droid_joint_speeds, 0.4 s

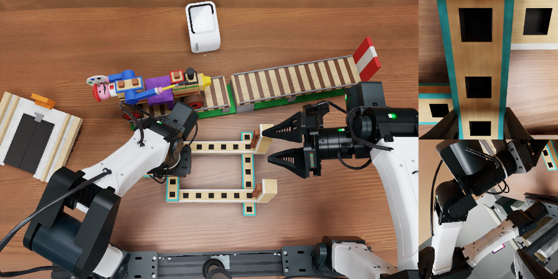R joints -1 74 63 -79 -72 35, 210 -93 283, 6 95 -32, -58 -22 -79, 57. L joints -29 97 53 -47 2 -28, 230 110 44, -3 -4 -100, -4 -100 4, 31. Camera 22 33 910, 31 -2 -95, -3 -100 1

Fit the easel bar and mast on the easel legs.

[0.00, 0.00, 0.00, 0.00, 0.00, 0.00, 0.44, 0.02, -0.16, 0.09, -0.01, -0.02, 0.01, 0.44]
